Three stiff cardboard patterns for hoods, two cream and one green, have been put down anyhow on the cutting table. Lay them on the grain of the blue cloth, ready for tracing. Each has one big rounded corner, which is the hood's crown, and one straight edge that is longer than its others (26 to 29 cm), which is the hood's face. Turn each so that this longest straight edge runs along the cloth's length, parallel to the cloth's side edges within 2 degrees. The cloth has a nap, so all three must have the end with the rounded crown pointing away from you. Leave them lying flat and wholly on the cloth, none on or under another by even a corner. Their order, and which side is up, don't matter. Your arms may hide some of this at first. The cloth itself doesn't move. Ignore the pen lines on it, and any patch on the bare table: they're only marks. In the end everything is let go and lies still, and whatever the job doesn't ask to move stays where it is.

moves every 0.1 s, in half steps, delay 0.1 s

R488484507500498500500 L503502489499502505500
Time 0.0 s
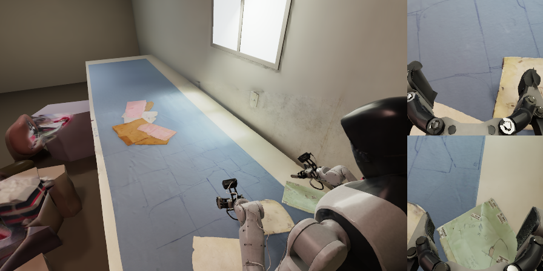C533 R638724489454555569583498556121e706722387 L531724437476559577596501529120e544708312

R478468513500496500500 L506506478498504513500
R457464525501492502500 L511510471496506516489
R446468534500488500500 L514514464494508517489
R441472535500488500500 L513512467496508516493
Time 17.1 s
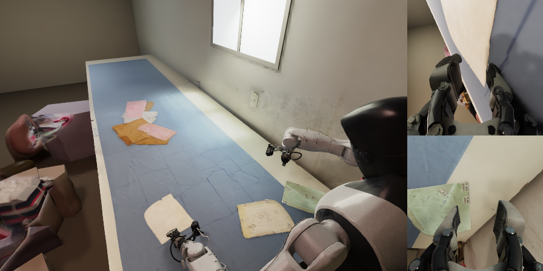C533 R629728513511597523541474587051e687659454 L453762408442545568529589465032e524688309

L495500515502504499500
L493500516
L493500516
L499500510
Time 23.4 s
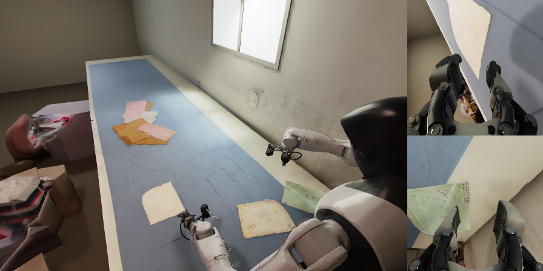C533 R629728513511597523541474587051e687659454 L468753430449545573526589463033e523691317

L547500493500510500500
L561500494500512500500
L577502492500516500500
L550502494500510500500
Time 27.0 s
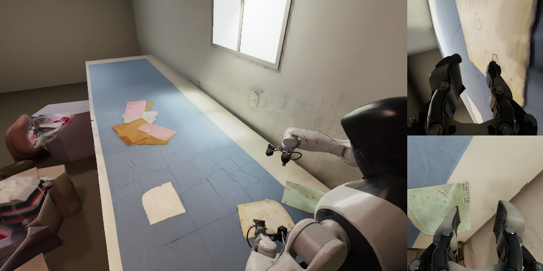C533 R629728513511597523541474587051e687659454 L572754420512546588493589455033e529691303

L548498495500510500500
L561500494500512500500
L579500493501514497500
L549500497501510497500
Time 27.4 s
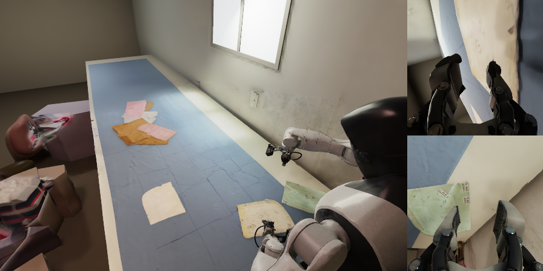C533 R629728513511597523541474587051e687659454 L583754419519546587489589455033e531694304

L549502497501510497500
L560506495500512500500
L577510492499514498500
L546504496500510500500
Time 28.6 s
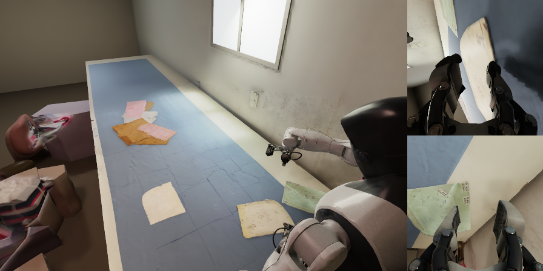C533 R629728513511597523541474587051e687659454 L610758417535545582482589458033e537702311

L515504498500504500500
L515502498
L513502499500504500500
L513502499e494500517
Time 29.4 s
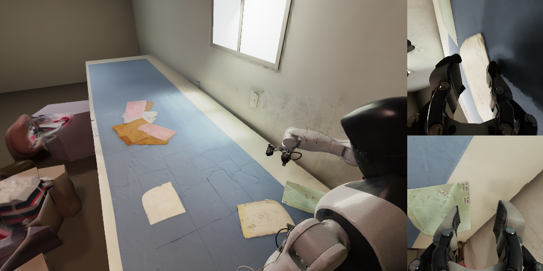C533 R629728513511597523541474587051e687659454 L614759416538546580480589459033e536703315

hold
L500504500
L500508500
L502510499
L502508499
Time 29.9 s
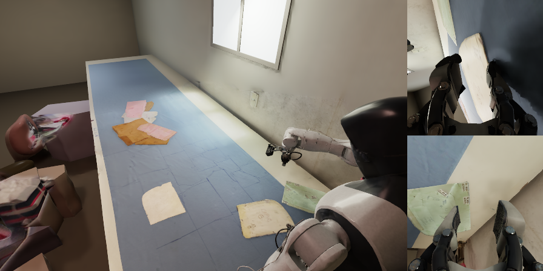C533 R629728513511597523541474587051e687659454 L614760416538546581480589459033e536704315

L502506499e493498511
L500506500e490496515
L498506501
L497508499
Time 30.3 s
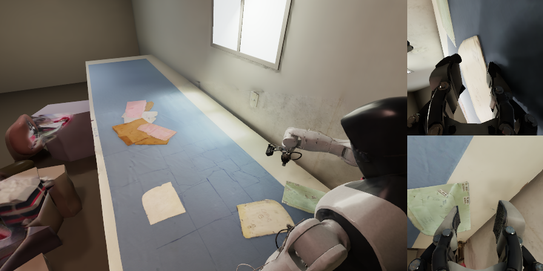C533 R629728513511597523541474587051e687659454 L615761416538545581481589459033e536704317

L499504498
L499504498
L499504498
L499504498
L499504498
L499504498
L499504498
L499504498
L499504498
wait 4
L498502504
L497500511
L497500518
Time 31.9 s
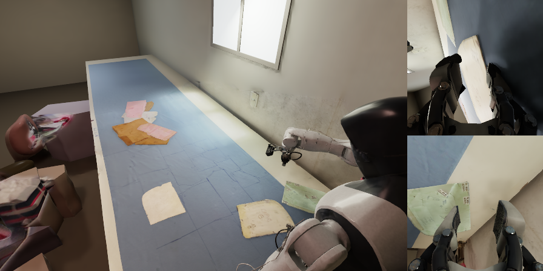C533 R629728513511597523541474587051e687659454 L615762417538545581481589459032e536704317

L497500523500496500500
L501500525500492500500
L504500526500490500500
L505500527500490500500
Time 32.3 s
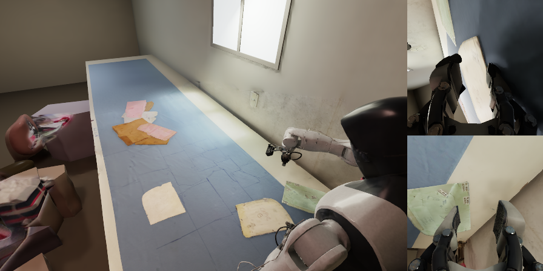C533 R629728513511597523541474587051e687659454 L615762422535545582482589458032e539706320

L505500527500492500500e514514520
L505500525499492498500e514512520
L505500525500492500500
L505500525500490500500
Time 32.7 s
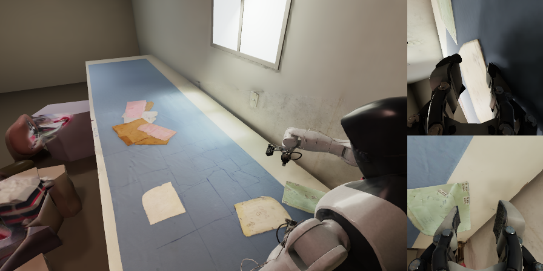C533 R629728513511597523541474587051e687659454 L616762426530545584484589457032e542709323

L502500527500490500500
L502500527500490500500
L502500527500490500500
L502500527499490498500
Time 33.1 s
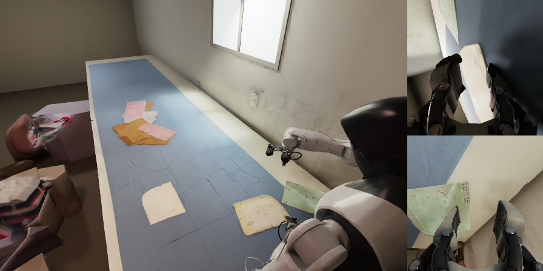C533 R629728513511597523541474587051e687659454 L617762432524545586487589456032e547712326

L502500527499490498500
L499500526500490500500
L496500525500490500500
L493500527500490500500
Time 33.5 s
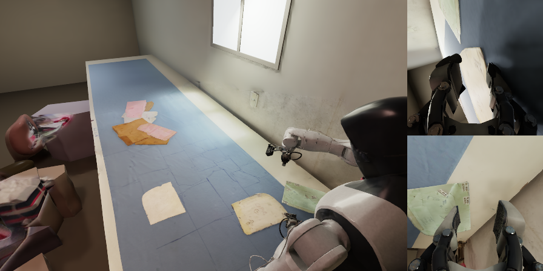C533 R629728513511597523541474587051e687659454 L618762436519546587490589455032e551714328

L490500527500488500500
L490500527500488500500
L490500527500488500500
L487500526500488500500
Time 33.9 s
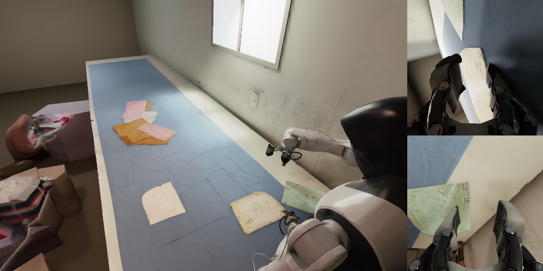C533 R629728513511597523541474587051e687659454 L617762442512546588493589455032e556716331

L487500526502490499500
L487500526502490499500
L485500525500488500500
L485500525499488498500
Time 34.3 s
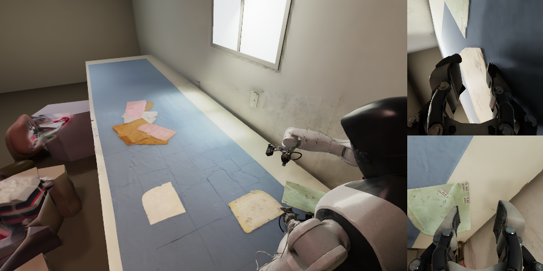C533 R629728513511597523541474587051e687659454 L615762446506545589497589455032e560717333

L487500526499488498500
L490500515500492500500
L491500512500494500500
L489500516500492500500
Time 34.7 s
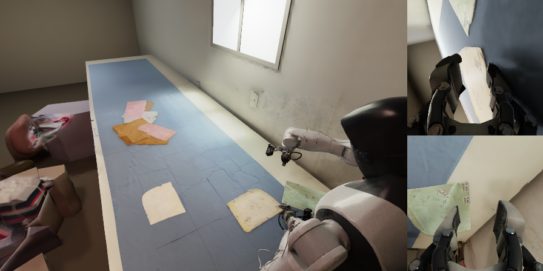C533 R629728513511597523541474587051e687659454 L613762450500545589500589455032e563718336

L487500517500492500500
L492500510
L492500510500496500500
L491502512500494500500
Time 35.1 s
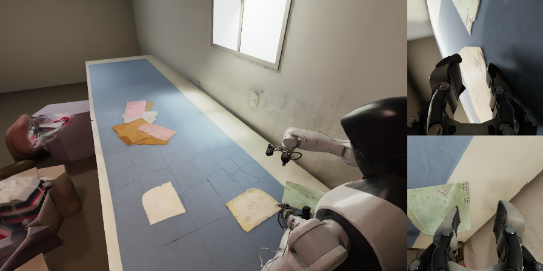C533 R629728513511597523541474587051e687659454 L612762453497545589501589455032e565718337

L489502513500494500500
L490502511500494500500
L491502508
L495502503
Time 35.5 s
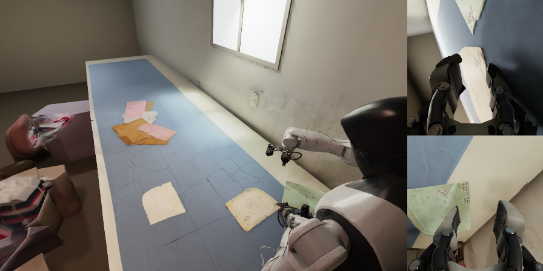C533 R629728513511597523541474587051e687659454 L611762455494545589503589455032e567718339

L496502500
L496502500
L496502500
L496502500
L496502500
L497502499
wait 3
L496502509499496498500
L495500519500494500500
L496500525500492500500
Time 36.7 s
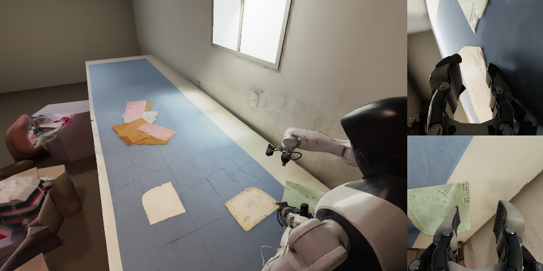C533 R629728513511597523541474587051e687659454 L610762456492545589504589455032e568718340

L498500524500492500500
L495500524500492500500
L490500522500492500500
L488500523500492500500
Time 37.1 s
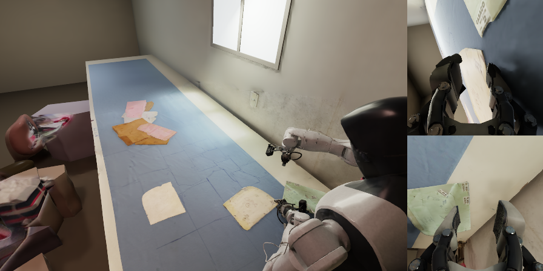C533 R629728513511597523541474587051e687659454 L609762461487545588507589455032e571718344

L485500523500490500500
L485500523500490500500
L487500522500492500500
L485500523500492500500
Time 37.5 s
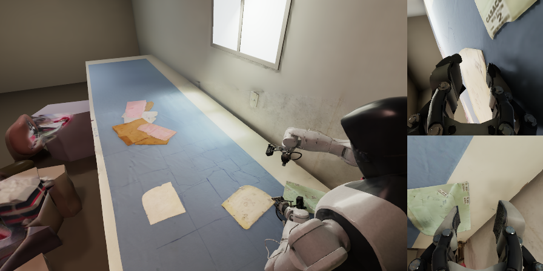C533 R629728513511597523541474587051e687659454 L606762465481545587510589456032e574718347

L484500521500490500500
L484500521500490500500
L484500521500492500500
L484500521498492501500
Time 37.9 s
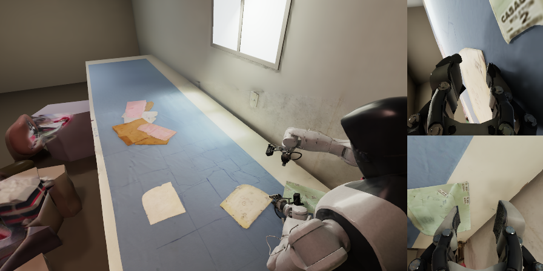C533 R629728513511597523541474587051e687659454 L603762469476545586513589457032e577717351

L484500521498490501500
L484500521500490500500
L483500519500492500500
L488500512
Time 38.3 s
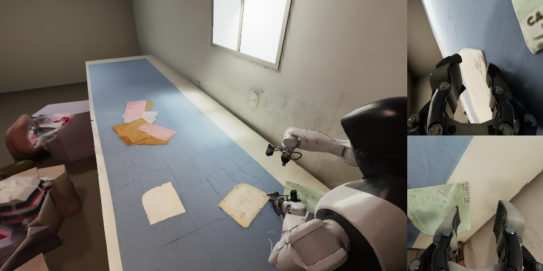C533 R629728513511597523541474587051e687659454 L600762474470545584516589457032e580716355

L490500511500494500500
L491500512500494500500
L491500512500494500500
L492500507
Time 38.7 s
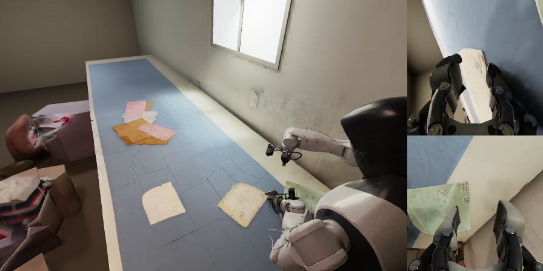C533 R629728513511597523541474587051e687659454 L598762476467545583517589458032e581715358

L494500506e492494514
L491502508500496500500e492492518
L490502511
L493504509500496500500
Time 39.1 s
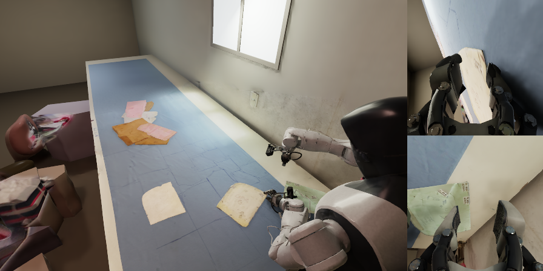C533 R629728513511597523541474587051e687659454 L596762477465545582518589459032e581714360

L498504504
hold
hold
hold
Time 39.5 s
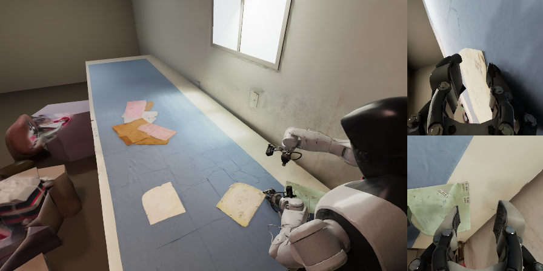C533 R629728513511597523541474587051e687659454 L596762478464545582519589459032e581713361

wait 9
L490502503
L479502508498498501500
L471502510498496501500
L471502510
L473502509500496500500
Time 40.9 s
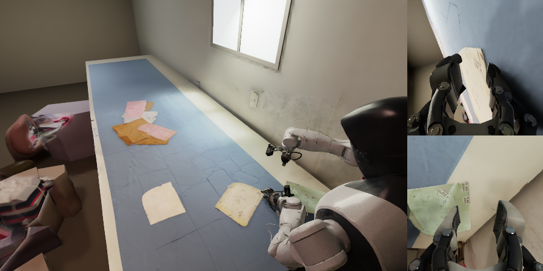C533 R629728513511597523541474587051e687659454 L592762480462545581520589459032e580713362

L470502508
L472502507498496501500
L470502508
L471502506500496500500e481494511
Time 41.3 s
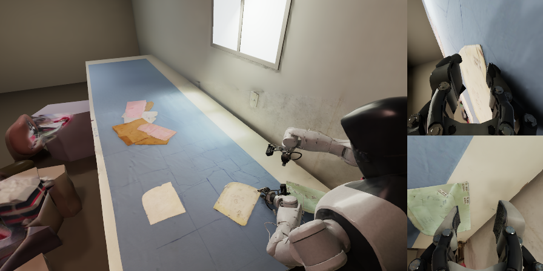C533 R629728513511597523541474587051e687659454 L587762482461545580520589460032e579712364

L470502504e480494509
L471500506499496503500
L474502506
L474502506
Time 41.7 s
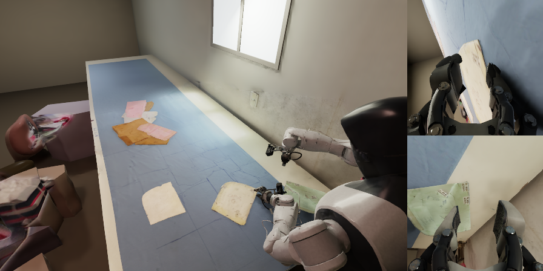C533 R629728513511597523541474587051e687659454 L582762483458545579521589460032e576711365

L471502506500496500500
L468502505
L471502506498496501500
L470502504
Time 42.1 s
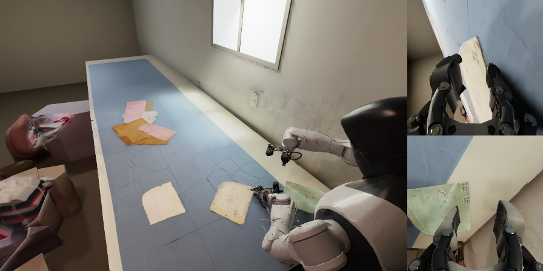C533 R629728513511597523541474587051e687659454 L577762484457545578522589461032e575711366

L472502503500496500500
L470502504
L472502503
L469502502498496501500
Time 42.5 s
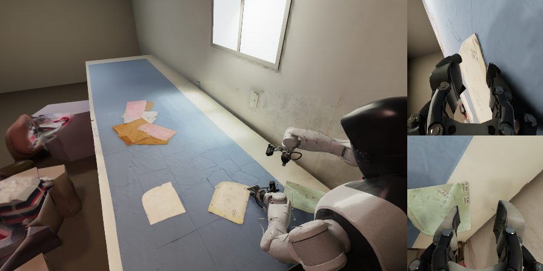C533 R629728513511597523541474587051e687659454 L571762485455545577523589461032e573710367

L469502502
L472502503500496500500
L470502501
L470502501500496500500e482494506
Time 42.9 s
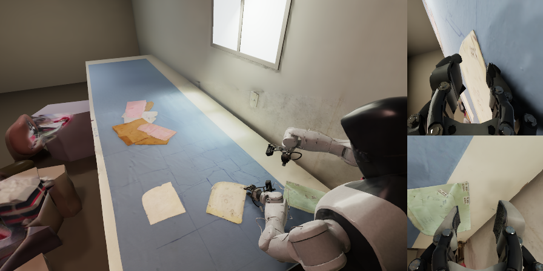C533 R629728513511597523541474587051e687659454 L566762486454545576524589462032e571710367

L469502502
L470502501
L472502500498498501500
L472502500
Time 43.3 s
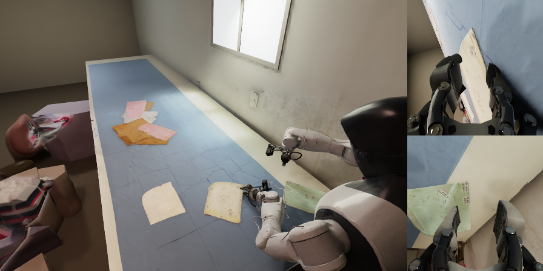C533 R629728513511597523541474587051e687659454 L560762487452545576525589463032e568709368

L472502500498496501500
L469502499
L471502498
L470502497500496500500
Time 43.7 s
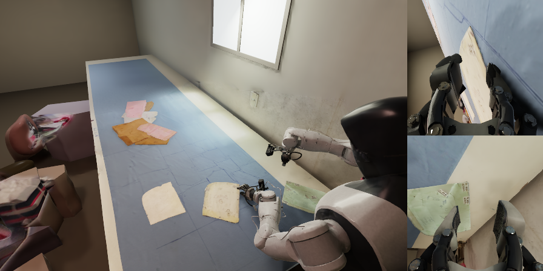C533 R629728513511597523541474587051e687659454 L555762487451545574525589462032e566708369

L470502497
L471502498
L468502498
L471502498500496500500
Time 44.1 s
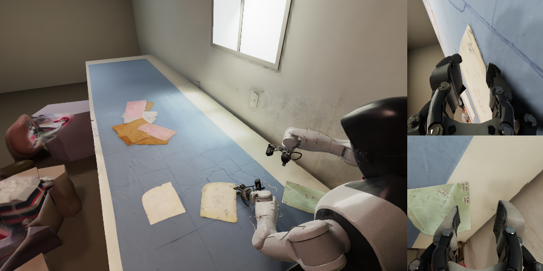C533 R629728513511597523541474587051e687659454 L549762487450545574526589463032e564708368

L473502497
L473502497
L470502497498498501500
L470502497
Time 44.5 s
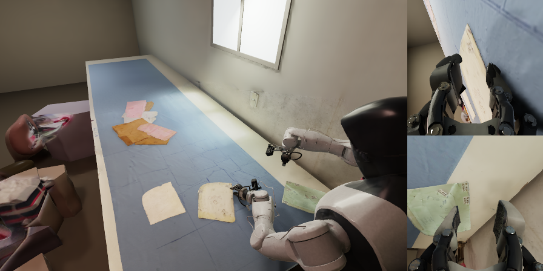C533 R629728513511597523541474587051e687659454 L544762487448545573526589464032e562707368

L473502497499498498500
L483502498
L486502499
L485502502498498501500
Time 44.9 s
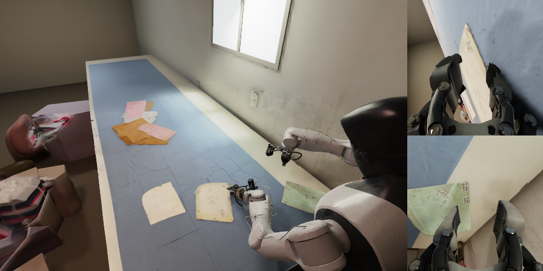C533 R629728513511597523541474587051e687659454 L539762486448545572527589464032e561707368

L482502501
L491502501
L493502500
L488502500
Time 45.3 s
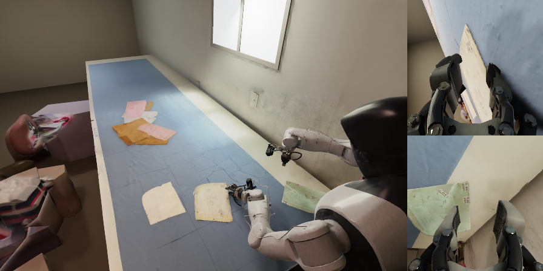C533 R629728513511597523541474587051e687659454 L537762487447545571527589464032e560706369

L486502499
L486502499
L491502501
L496502500
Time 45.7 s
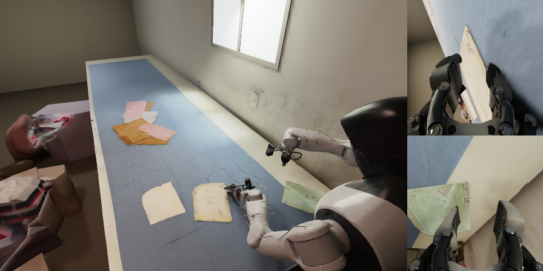C533 R629728513511597523541474587051e687659454 L535762487447545571527589464032e559706369

hold
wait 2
L501480495
L500460488500502500500
L499452470504514500500
